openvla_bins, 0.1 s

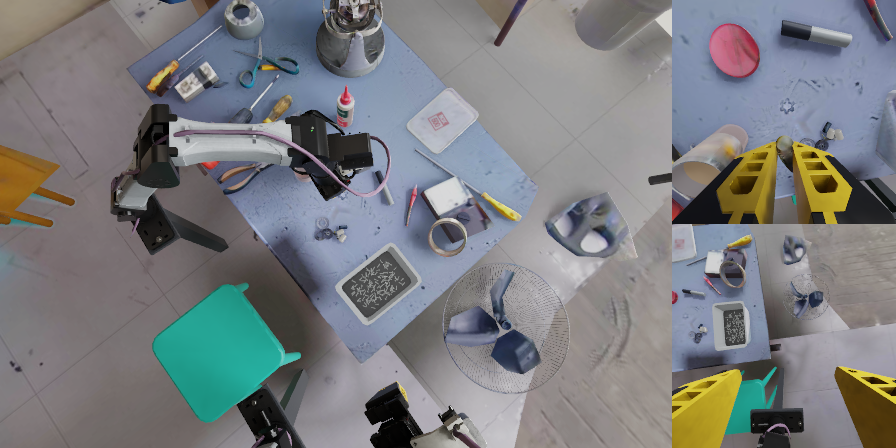R 123 300 551, 39 -8 92, 56 81 -17, 94. L -7 -90 849, 15 19 97, 50 83 -24, 13. Camera 903, 0 -20 -98

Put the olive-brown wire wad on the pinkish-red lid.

128 128 128 128 128 128 255 134 120 130 129 130 128 23
